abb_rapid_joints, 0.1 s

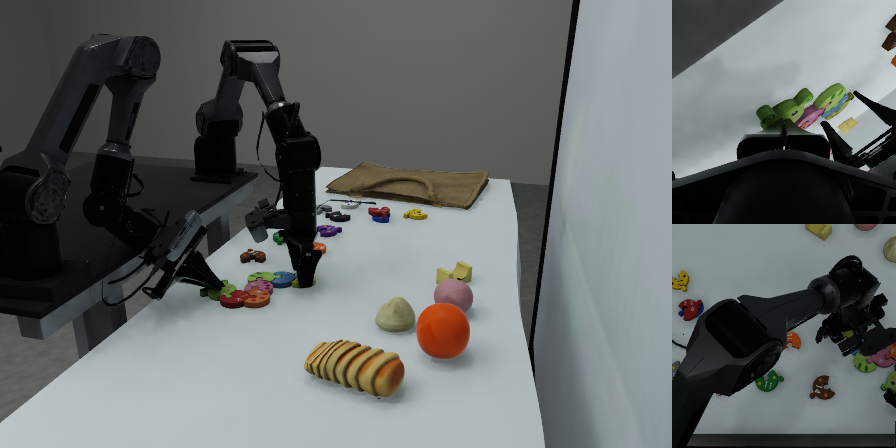R joints 77 134 -14 54 -66 69, 185 -121 23, 76 22 -62, 21 80 55, 0. L joints -47 140 -96 1 51 104, 309 -26 19, 1 0 -100, 47 -88 0, 68. Camera 627 -930 459, -25 91 -34, 96 27 0
T_ROB_R: MoveAbsJ [77.4,133.6,-13.9,53.5,-65.9,69.3], vmax, fine, tool0;
T_ROB_R: g_MoveTo 0.0;
T_ROB_L: MoveAbsJ [-46.8,140.0,-95.7,1.3,50.7,104.4], vmax, fine, tool0;
T_ROB_L: g_MoveTo 67.6;

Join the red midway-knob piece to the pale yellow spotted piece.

T_ROB_R: MoveAbsJ [76.9,132.9,-14.3,53.3,-63.7,68.2], vmax, fine, tool0;
T_ROB_L: MoveAbsJ [-45.9,136.0,-94.7,1.5,53.9,99.0], vmax, fine, tool0;
T_ROB_L: g_MoveTo 67.3;
